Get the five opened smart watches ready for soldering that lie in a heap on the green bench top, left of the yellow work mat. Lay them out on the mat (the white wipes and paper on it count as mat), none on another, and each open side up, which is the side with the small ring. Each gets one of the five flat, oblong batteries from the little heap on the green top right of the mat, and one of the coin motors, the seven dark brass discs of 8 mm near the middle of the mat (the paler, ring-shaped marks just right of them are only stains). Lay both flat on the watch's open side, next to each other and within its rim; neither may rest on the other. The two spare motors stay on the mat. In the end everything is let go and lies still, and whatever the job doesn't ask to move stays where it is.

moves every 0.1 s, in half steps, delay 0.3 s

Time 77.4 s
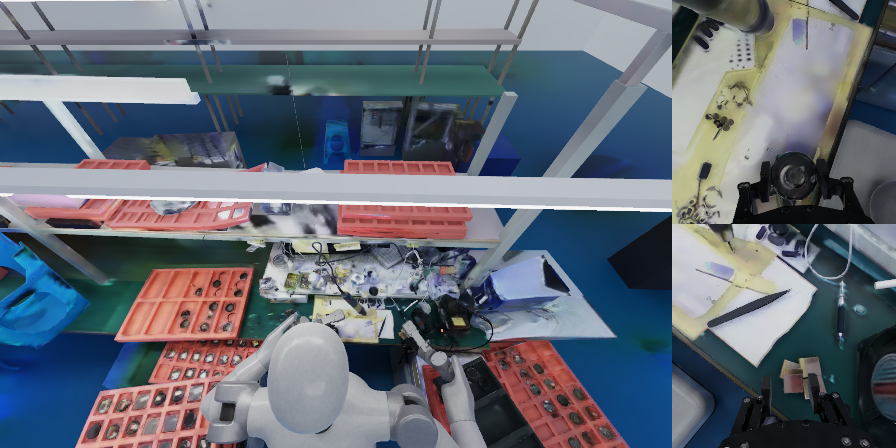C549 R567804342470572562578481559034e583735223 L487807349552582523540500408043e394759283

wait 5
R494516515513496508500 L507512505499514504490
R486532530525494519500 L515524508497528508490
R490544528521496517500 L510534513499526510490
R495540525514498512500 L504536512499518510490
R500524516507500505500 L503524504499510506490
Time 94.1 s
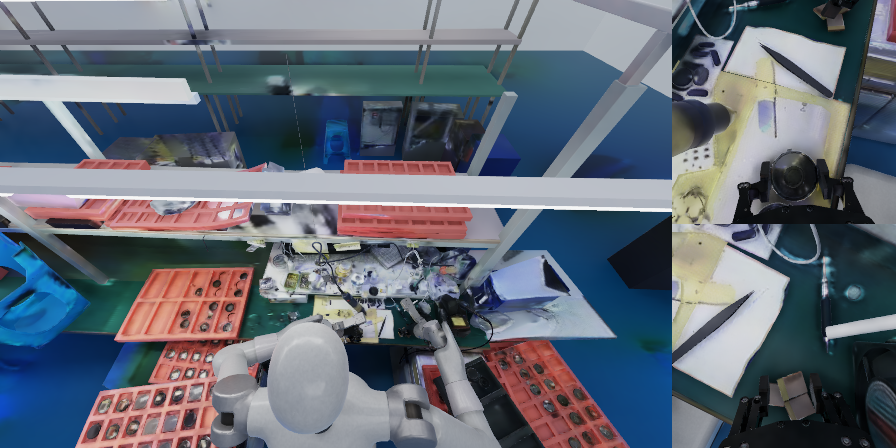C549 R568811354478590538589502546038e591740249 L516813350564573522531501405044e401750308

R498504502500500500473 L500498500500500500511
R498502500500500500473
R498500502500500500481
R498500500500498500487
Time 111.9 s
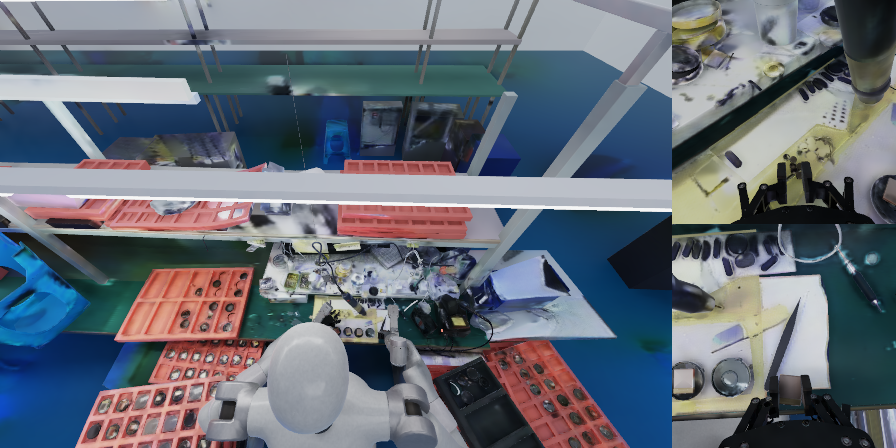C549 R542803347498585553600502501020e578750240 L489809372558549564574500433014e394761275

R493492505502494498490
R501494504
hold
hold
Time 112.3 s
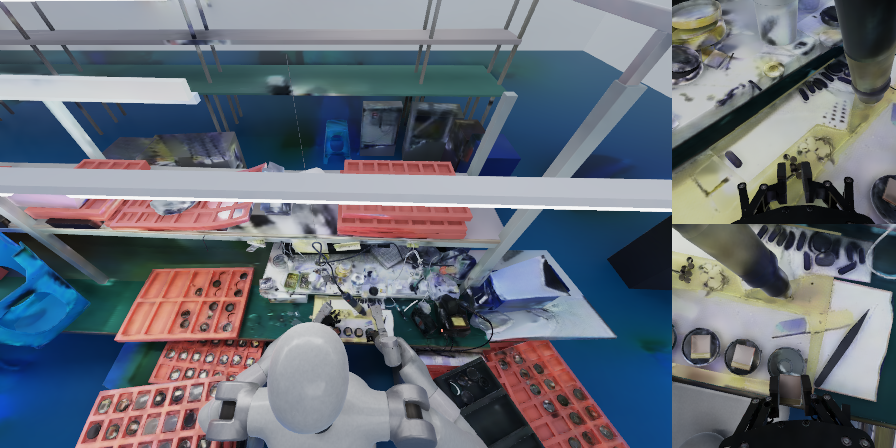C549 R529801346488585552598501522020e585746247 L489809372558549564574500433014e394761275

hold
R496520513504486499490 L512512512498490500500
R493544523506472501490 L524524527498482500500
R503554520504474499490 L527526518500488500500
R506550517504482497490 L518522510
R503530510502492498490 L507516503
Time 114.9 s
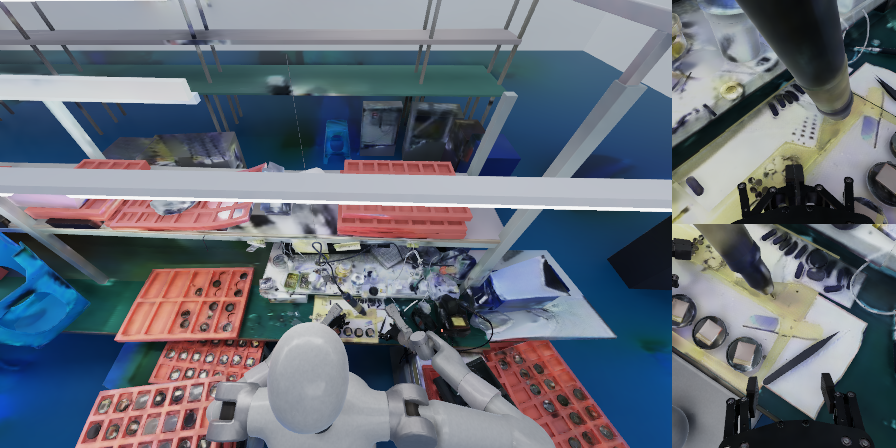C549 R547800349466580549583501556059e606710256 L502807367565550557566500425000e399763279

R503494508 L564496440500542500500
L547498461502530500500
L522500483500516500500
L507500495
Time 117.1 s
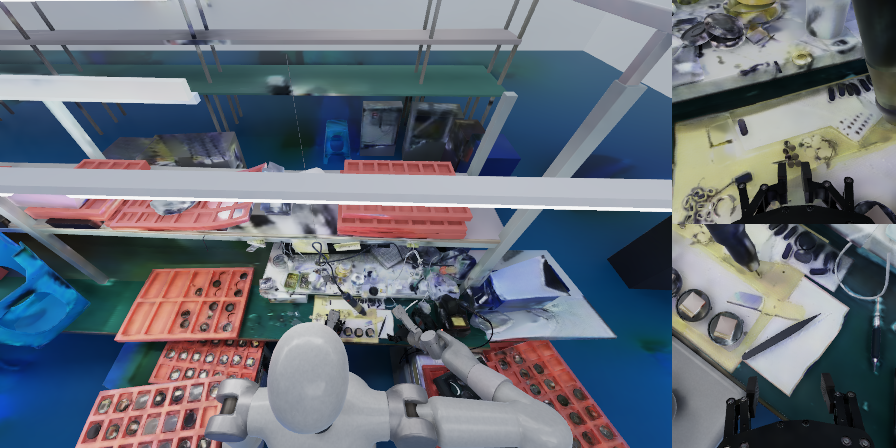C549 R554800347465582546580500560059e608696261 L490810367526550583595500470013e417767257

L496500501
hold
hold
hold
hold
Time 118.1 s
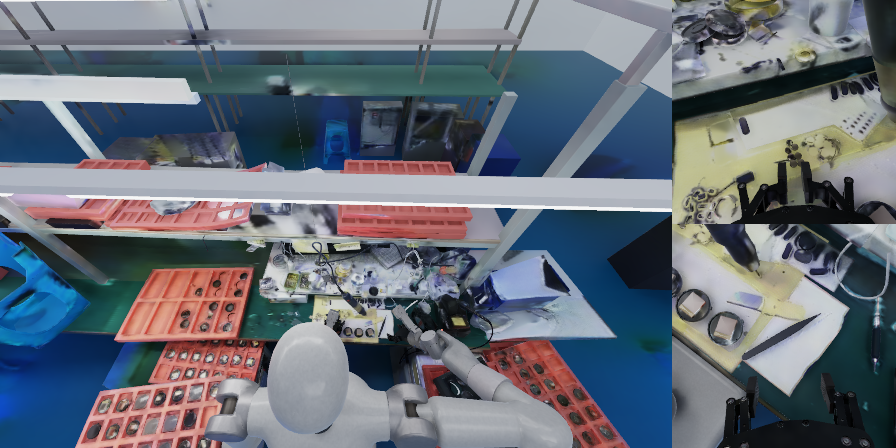C549 R554800347465582546580500560059e608696261 L490812368526550583595500470013e417768258

L505506507e495500519
L505502503e491500520
L502502502
L503502504
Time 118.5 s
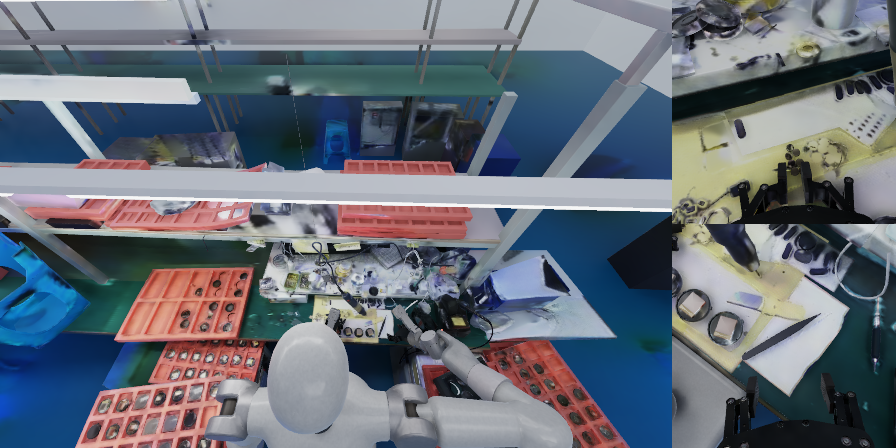C549 R554800347465582546580500560059e608696261 L491815372526550583596500470013e419768261

L505502507
L505502505
L505502503
L504502499500500502486e494500513
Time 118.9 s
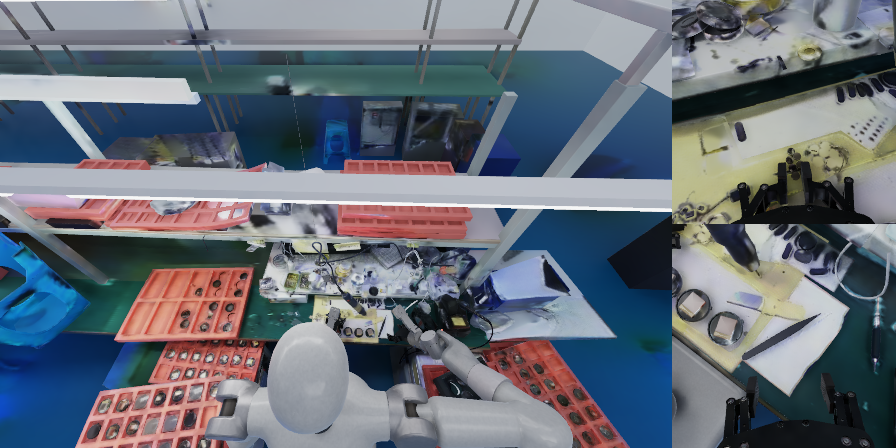C549 R554800347465582546580500560059e608696261 L491815373526550583596500470013e418768263

L504502499500500502486e494500513
L504500499500502500493
L502500500500500500494
L500500500500498500494
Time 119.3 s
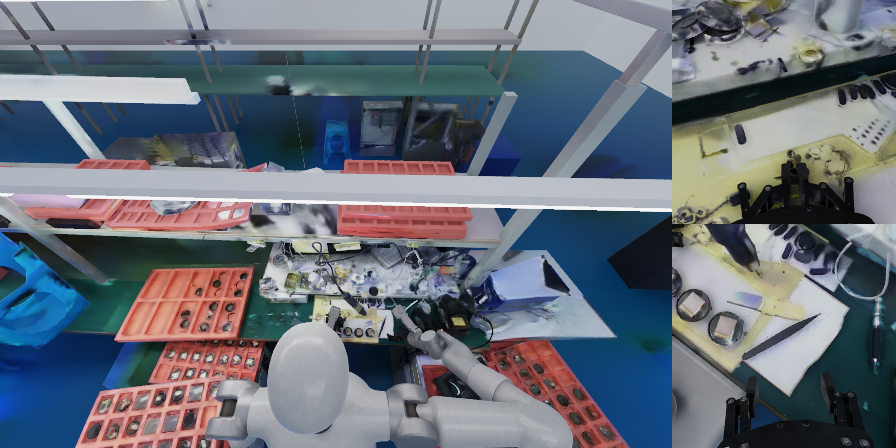C549 R554800347465582546580500560059e608696261 L491815373525550583596500471007e418768265

L502500500500500500494
hold
hold
hold
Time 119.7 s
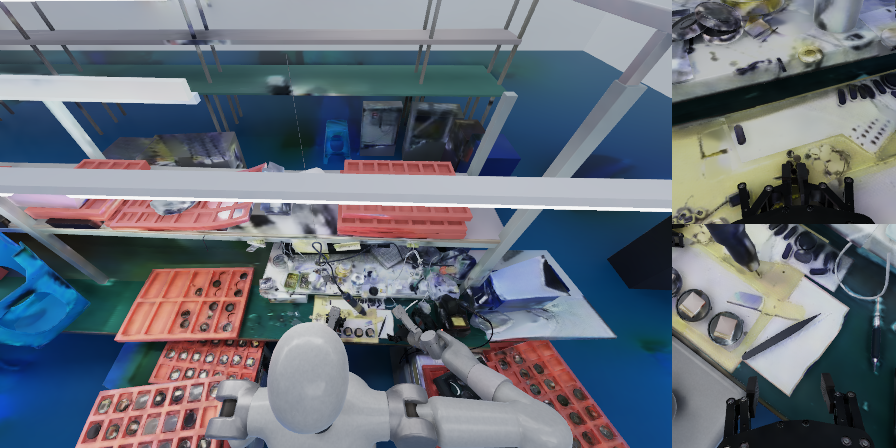C549 R554800347465582546580500560059e608696261 L491815373525550583596500471006e417768265

hold
L502478498
L503456495
L540456468500530500494
L573470441500560500494
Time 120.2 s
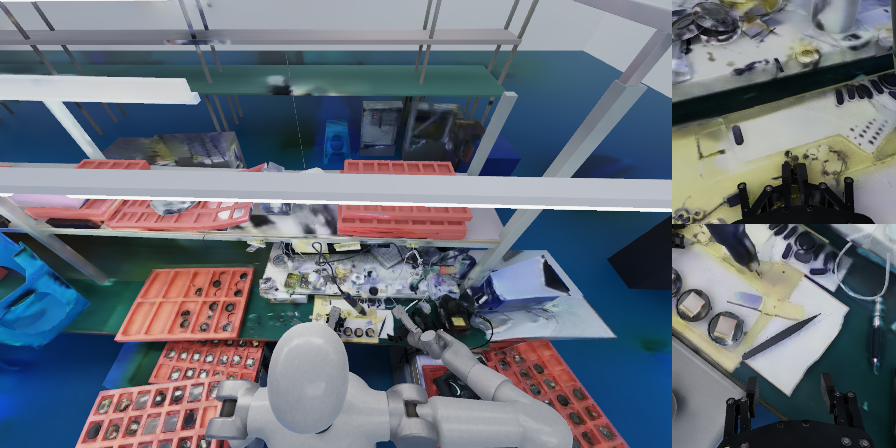C549 R554800347465582546580500560059e608696261 L491814373525550583596500470006e416768266

L577482433500574502494
L578486435502576502494
L576490435502576502494
L580490434502576502494
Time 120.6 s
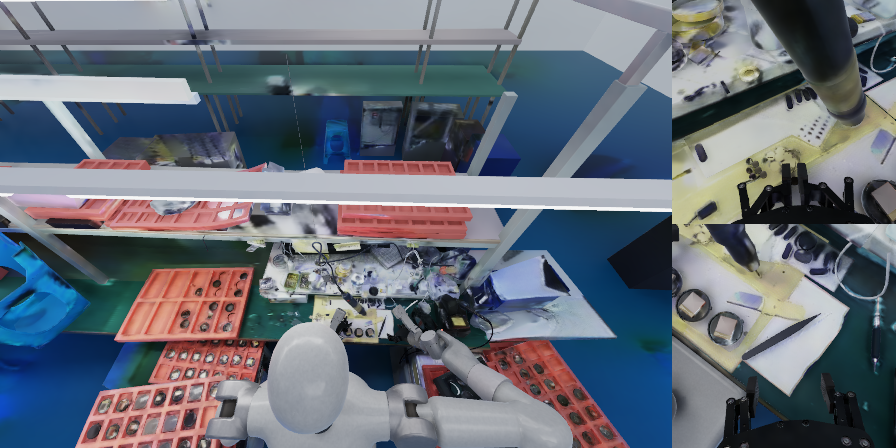C549 R554800347465582546580500560059e608696261 L502808365548550572583500445006e409766269

L562494453502558502494
L544498468502542502494e511490547
L522500483502522500494e511498519
L510496499
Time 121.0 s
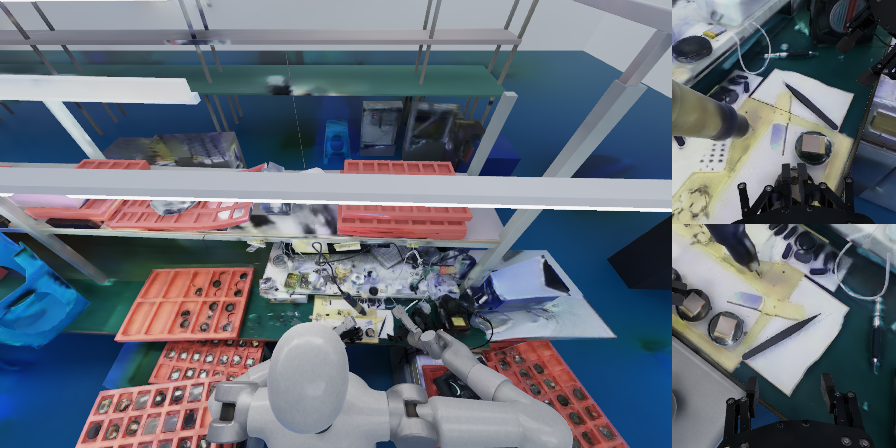C549 R554800347465582546580500560059e608696261 L518806350578550537543499410006e400762283

hold
hold
hold
hold
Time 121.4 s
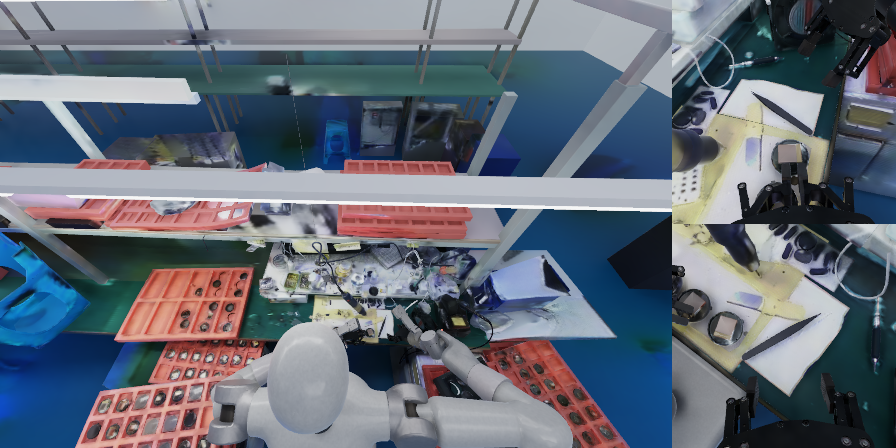C549 R554800347465582546580500560059e608696261 L522806347582550526531500405006e402761288

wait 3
L513510506
L526520511
L523526507
L517528504
L508522501
L504510497
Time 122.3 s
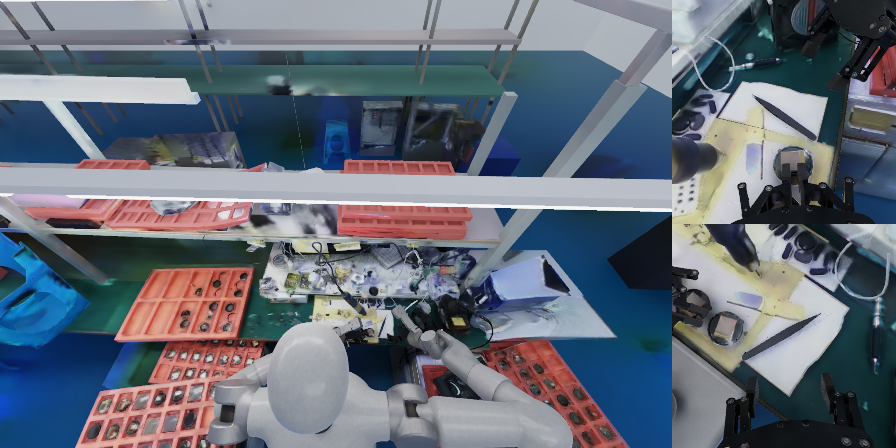C549 R554800347465582546580500560059e608696261 L525808349583550527531500405006e405762289

L500504498500500500514
L500502498500500500509
L500504498500500502506
L499504496
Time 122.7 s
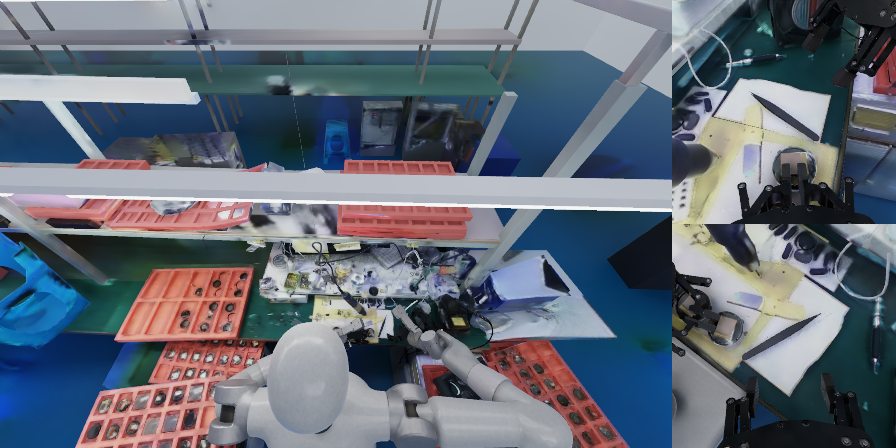C549 R554800347465582546580500560059e608696261 L527811349583550527531500405007e407762290

L501502496
hold
hold
hold
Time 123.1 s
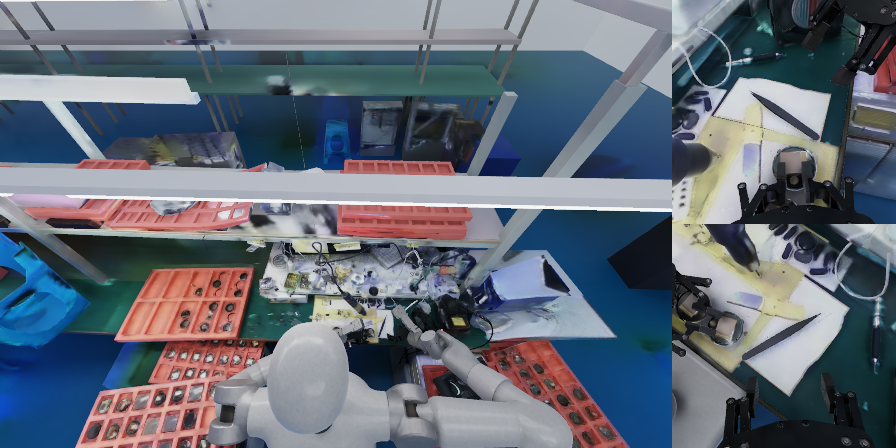C549 R554800347465582546580500560059e608696261 L527812349582550527531501405015e407762290

L494482503
L489464506
L444472534500486498500
L405488558500476498500
L384506563500472502500
L390506562500470502500e459496455
L389508560500470500500e468496456
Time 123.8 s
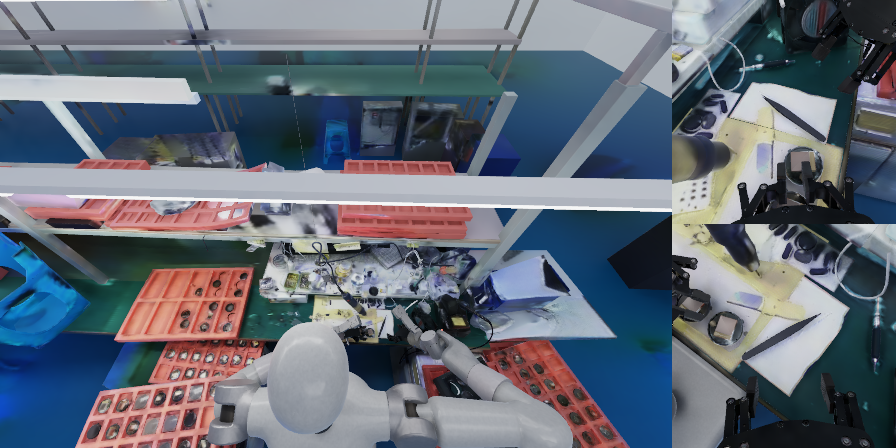C549 R554800347465582546580500560059e608696261 L521807353581550531536500407015e403761288

L387512560500472500500
L408512549500478500500
L433510538500484500500
L464508519498492500500
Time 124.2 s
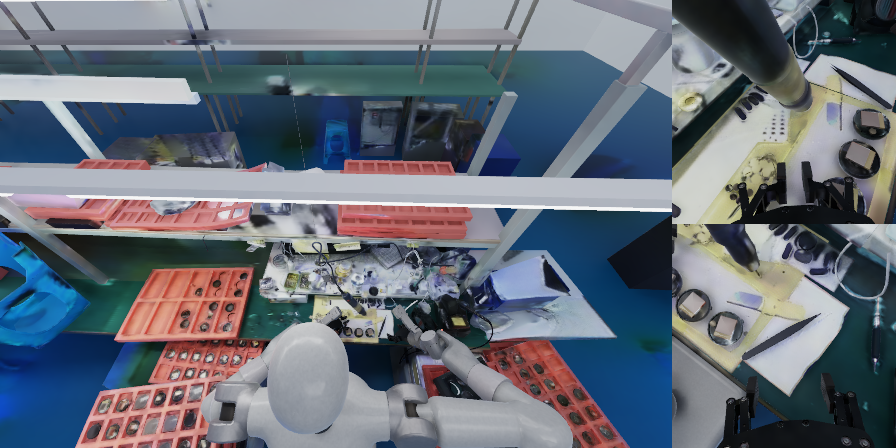C549 R554800347465582546580500560059e608696261 L499808365573550547553501416015e394760281

L483504508
L494500503
L494500503
L496500503
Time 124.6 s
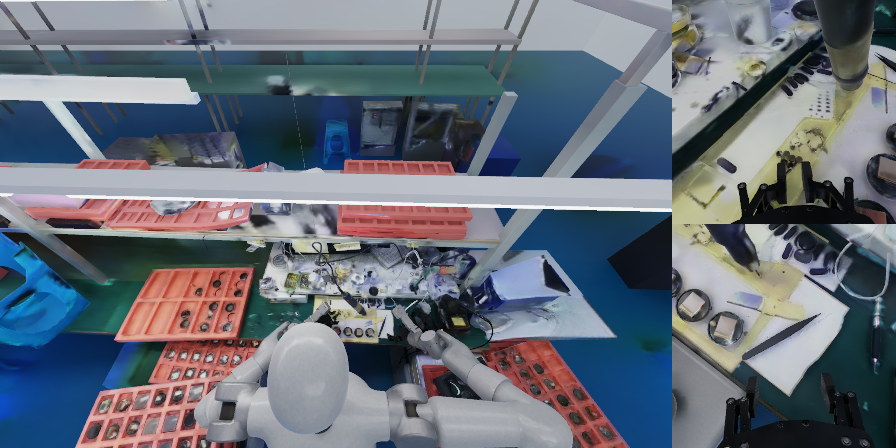C549 R554800347465582546580500560059e608696261 L488810371569550553561501421015e391759278

L496500503
L496500503
hold
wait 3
L514512510
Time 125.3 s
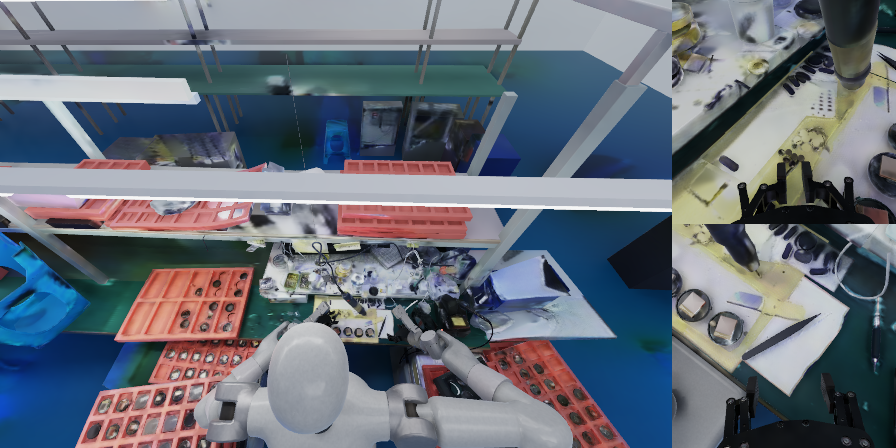C549 R554800347465582546580500560059e608696261 L488810371568550553561500421015e391759279

L525524519
L526524512
L517522506
L508514501
L508506499
L506502499
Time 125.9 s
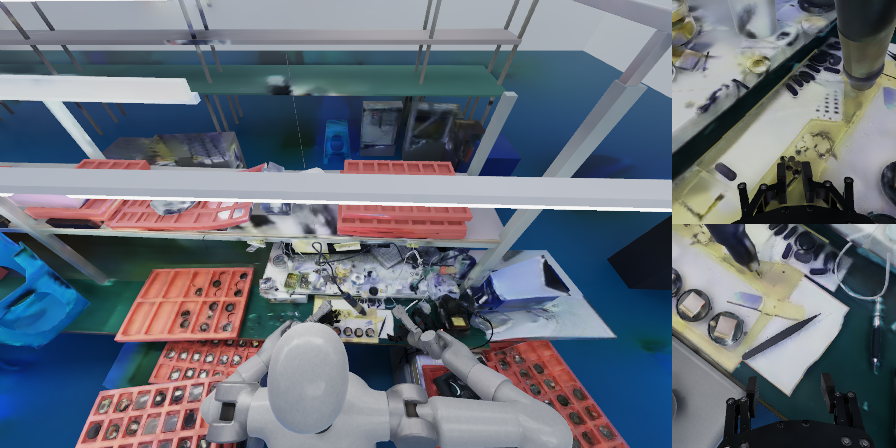C549 R554800347465582546580500560059e608696261 L490814374568550553562500421015e394760281

L506502497
L508502499
L510502501
L508502501
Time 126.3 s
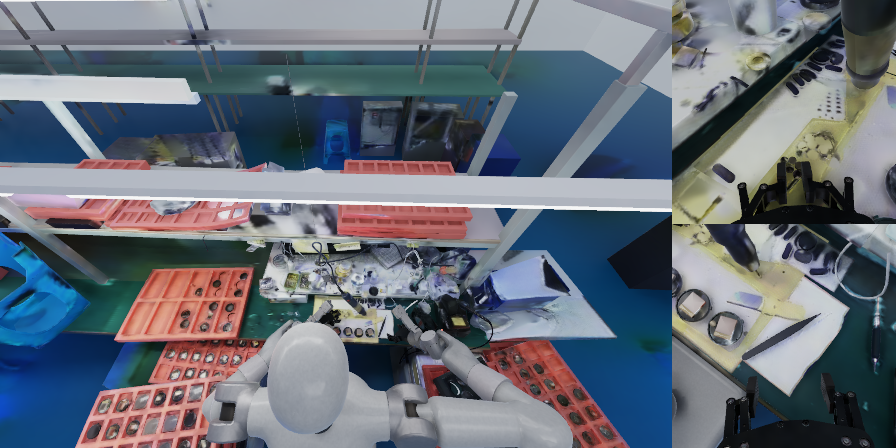C549 R554800347465582546580500560059e608696261 L491815374568550553562500421015e396761281

L506502499
L504502499500500500485
L502502500500500500485
L502500500500500500493
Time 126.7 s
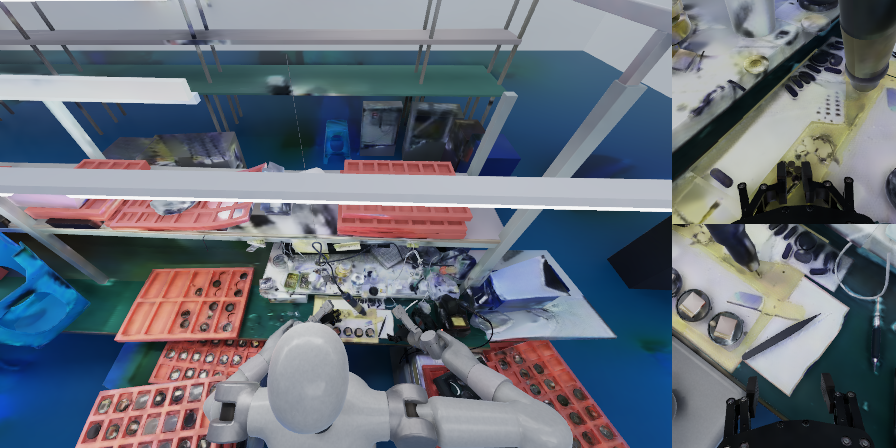C549 R554800347465582546580500560059e608696261 L492815375568550553561500421015e396761282

L502500500500500500494
L502500500500500500494
L502500500500500500494
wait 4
L500484500
L500466500
L513460478502518500494
L526466458500538500494
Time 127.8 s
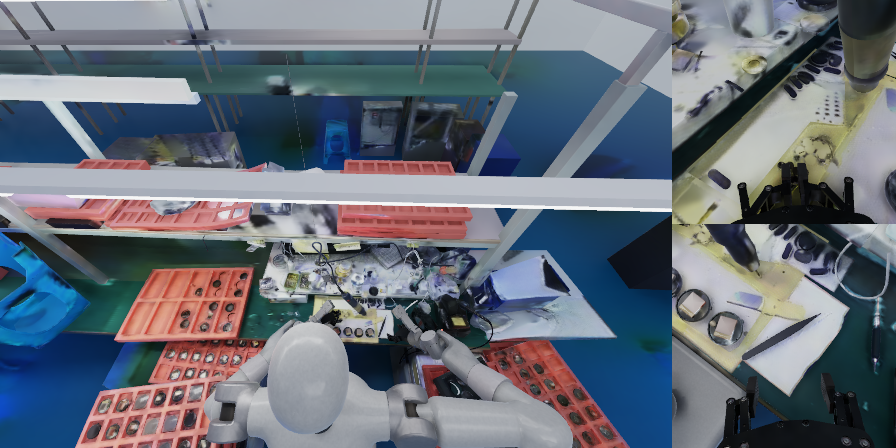C549 R554800347465582546580500560059e608696261 L492815374568550553561500421007e396761282

L540476438500554500494
L548480429502562500494
L545492429502562502494
L541494436502560502494e524488553
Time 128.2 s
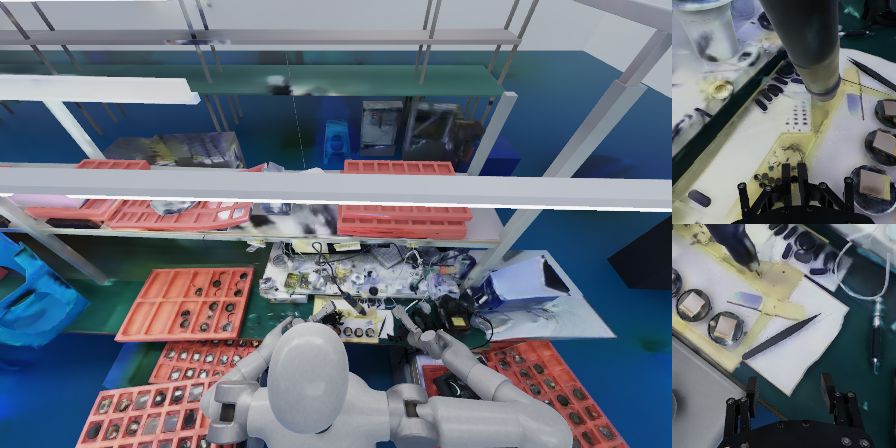C549 R554800347465582546580500560059e608696261 L497808367577550539545499411007e393758286

L534494453502546500494e528494540
L526494468500530500494
L510498484500514500494
L506496497
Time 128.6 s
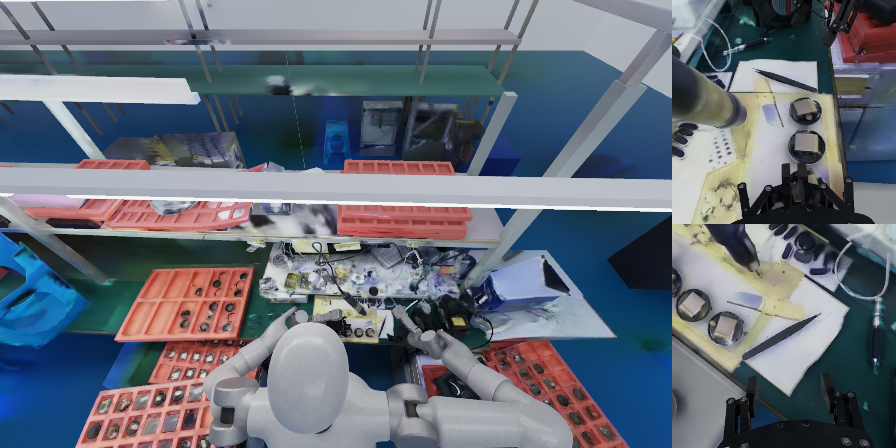C549 R554800347465582546580500560059e608696261 L506806353586550503504500400007e394755296

hold
hold
hold
hold
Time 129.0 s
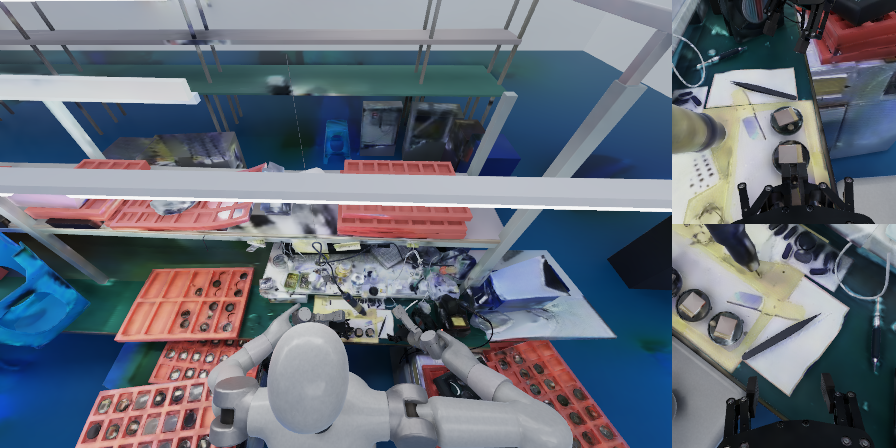C549 R554800347465582546580500560059e608696261 L508806350586550495494500400007e397755299

L514510500
L526520500
L526526498
L518528499
L508520501
L504510499
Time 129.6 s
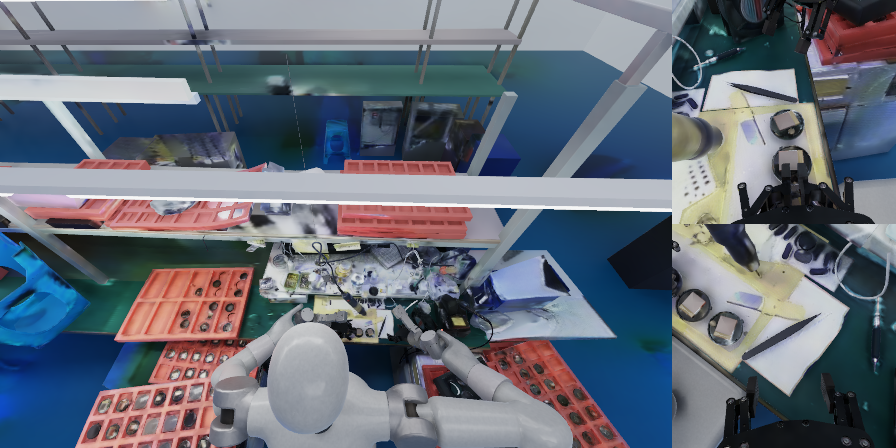C549 R554800347465582546580500560059e608696261 L512808350587550495494500400007e400755300

L500502500500500500514
L500502500500500500509
L500500500500500500506
hold
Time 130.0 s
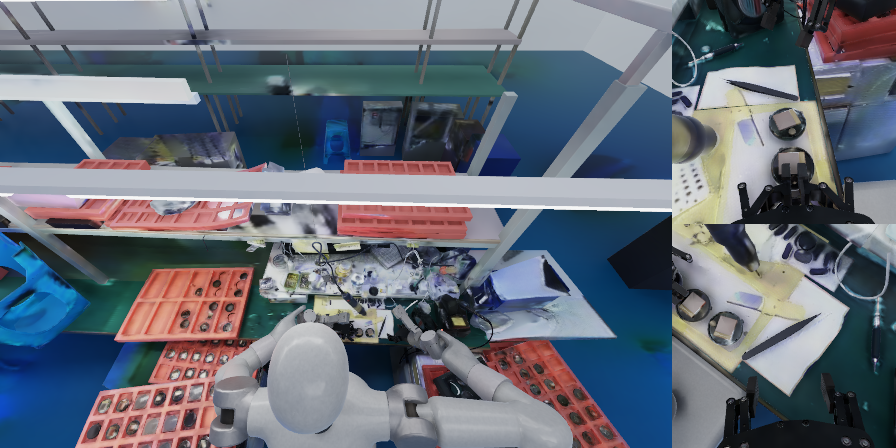C549 R554800347465582546580500560059e608696261 L513812350587550495494500400007e402756300

hold
hold
hold
hold
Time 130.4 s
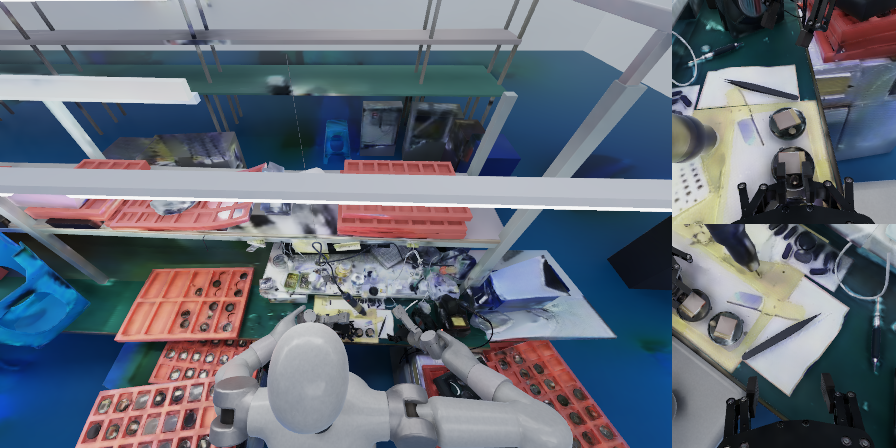C549 R554800347465582546580500560059e608696261 L513812350587550495494500400015e402756300

L495482505
L488464512500496500500
L449472552502484500500
L415490583502474500500
L396508595500468502500
L398512595500468500500
L418514576500474500500e488502486
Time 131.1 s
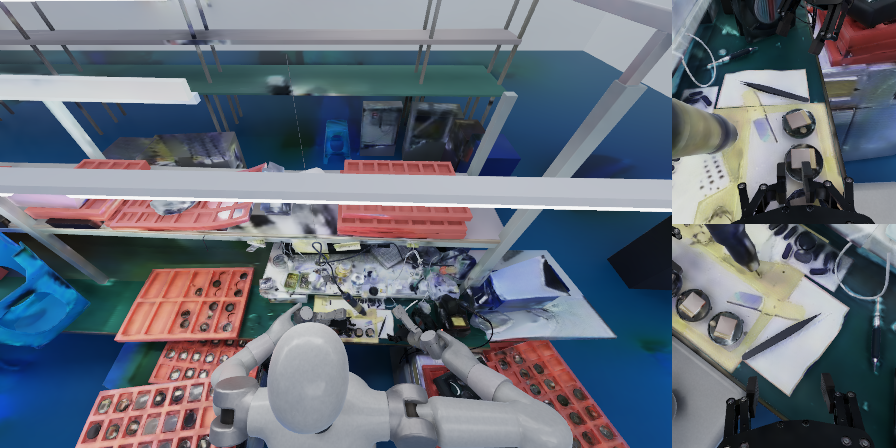C549 R554800347465582546580500560059e608696261 L508807356587550500500501400015e398755299

L434514560500480500500e497504490
L468508529498490500500
L490504512
L498500502
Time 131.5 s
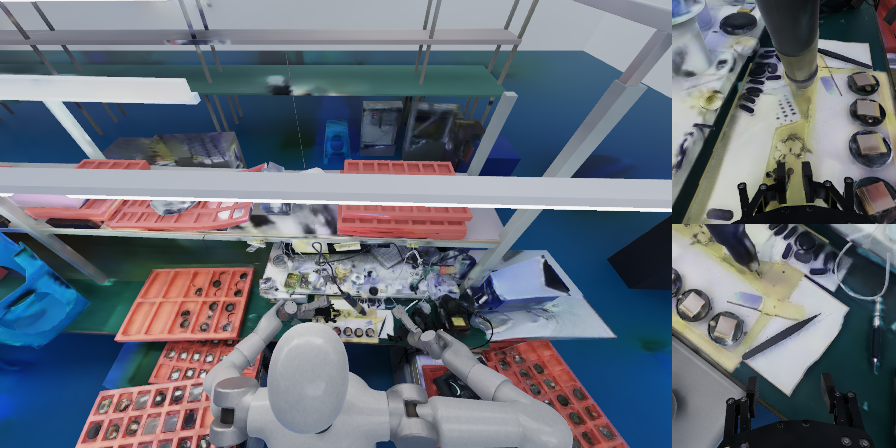C549 R554800347465582546580500560059e608696261 L490809372585550517519501402015e393754297

hold
hold
hold
L507504503500490500500
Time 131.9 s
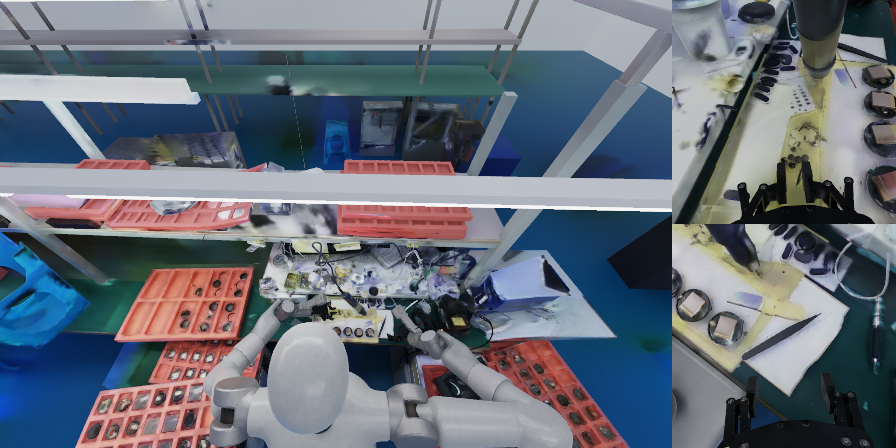C549 R554800347465582546580500560059e608696261 L487810375584550519522500402015e393754296

L513512506500480500500
L520516499500476498500
L518516499500476498500
L514516496500486500500
L508516497
L502512500
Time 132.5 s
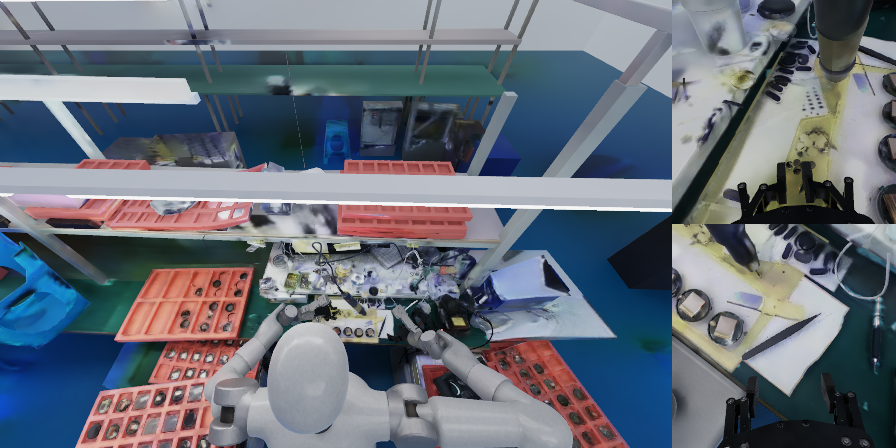C549 R554800347465582546580500560059e608696261 L490812376581550531536501407015e394756293

L500508500
L502504500
L504502501
L508502503
